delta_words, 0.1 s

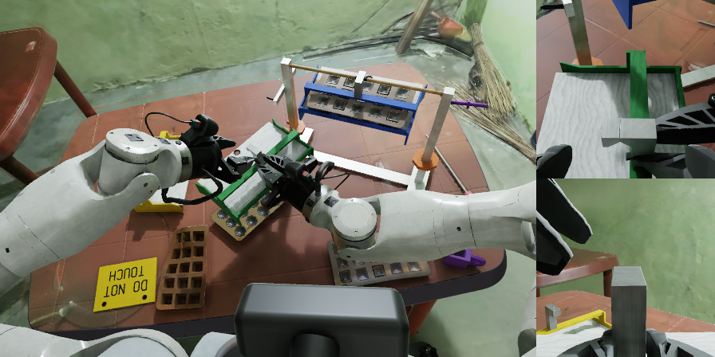R -107 641 477, -70 3 71, 71 0 70, 14. L -141 585 464, 55 64 54, 70 1 -72, 59. Camera 851, -12 82 56, 99 14 0

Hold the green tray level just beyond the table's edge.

R right 0 tipaway 0 close 14 L near 1 tipaway 0 open 1
